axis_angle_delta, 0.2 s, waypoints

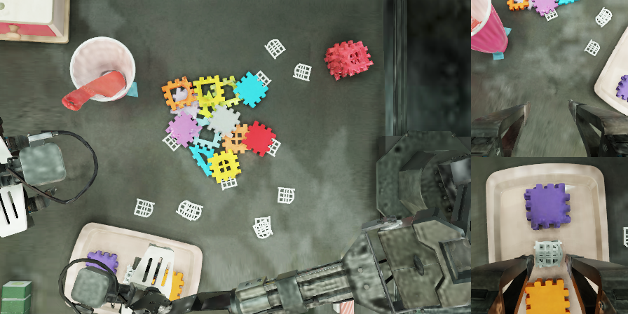R -162 66 30, 8 28 -96, 96 -29 -1, 36. L 20 204 105, 11 -37 -92, -95 -30 1, 51. Camera 13 3 840, 4 -13 -99, 0 -99 13

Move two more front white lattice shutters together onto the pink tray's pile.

right position: 1.0 -1.0 2.0; rotation: 0.67 0.12 0.74 1.0; gripper: 3.9
left position: 0.1 0.1 0.0; rotation: -0.94 0.23 -0.25 0.7
